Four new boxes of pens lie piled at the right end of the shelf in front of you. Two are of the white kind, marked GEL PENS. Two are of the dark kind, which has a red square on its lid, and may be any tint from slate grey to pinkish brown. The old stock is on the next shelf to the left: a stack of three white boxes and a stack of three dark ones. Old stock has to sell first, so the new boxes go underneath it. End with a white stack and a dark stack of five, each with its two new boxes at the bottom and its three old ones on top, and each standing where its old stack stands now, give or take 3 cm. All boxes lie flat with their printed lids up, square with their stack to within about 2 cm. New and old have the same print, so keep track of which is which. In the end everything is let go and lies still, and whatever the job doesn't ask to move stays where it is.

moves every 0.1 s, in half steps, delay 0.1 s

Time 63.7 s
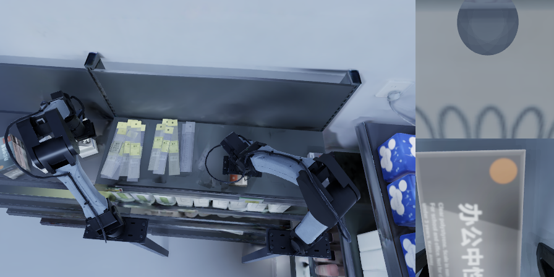C562 R533729338500597523600501494092 L376734367496600504592503539062

L501510496
L503510494
L503510494
L503504494501502496527
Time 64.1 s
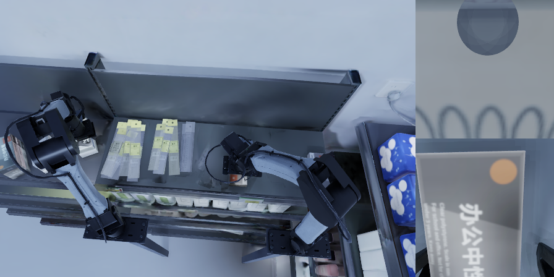C562 R533729338500597523600501494092 L376735368496600504592502539062

L503498494500502498527
L503498494498502498521
L503498496
L503496496
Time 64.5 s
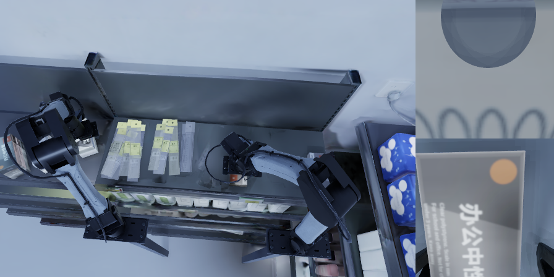C562 R533729338500597523600501494092 L376735368497600505592501539088

L503498496
L503496496
L502496498
hold
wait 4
